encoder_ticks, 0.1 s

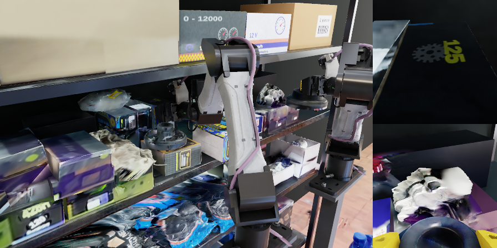R joints -70 44 17 16 -51 -8, 206 -392 208, 94 -32 -12, -32 -95 -1, 52. L joints -31 123 65 47 -35 -6, 519 -3 124, 98 8 -15, 8 -100 -2, 69. Camera -245 586 420, 70 -63 -34, -67 -74 0
1256,2548,2242,2233,1473,1961,52,1695,3444,2788,2578,1647,1985,69

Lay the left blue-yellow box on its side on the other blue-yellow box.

1256,2548,2242,2233,1473,1961,35,1693,3431,2792,2631,1644,1981,50
